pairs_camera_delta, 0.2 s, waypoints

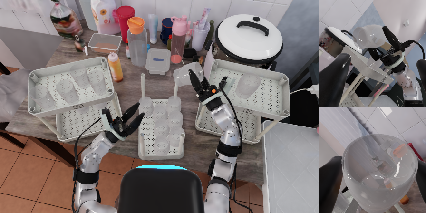R 121 -109 685, -46 -86 20, 52 -8 85, 69. L -67 13 668, 72 -69 -4, 30 36 -88, 69. Camera 907, 2 -51 -86

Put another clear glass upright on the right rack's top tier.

R: position x=+15 y=-5 z=+3 rotation rx=-1.3 ry=+8.4 rz=-1.0 grip=-14 | L: position x=+0 y=+20 z=-20 rotation rx=+2.0 ry=-15.0 rz=+3.5 grip=+1
